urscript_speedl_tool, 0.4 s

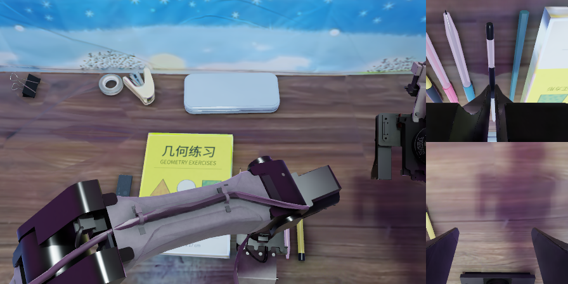R 318 599 221, 1 95 32, 100 0 -5, 87. L 78 693 170, 0 100 -1, -100 0 6, 4. Camera 725, 0 91 42, 100 0 0

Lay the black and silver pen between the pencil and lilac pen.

speedl(in_tool([0.000, 0.000, 0.000, 0.01, 0.00, -0.01]), a=5) # right
rq_move(0) # right
speedl(in_tool([0.005, -0.007, 0.030, -0.01, 0.05, -0.01]), a=5) # left
rq_move(255) # left
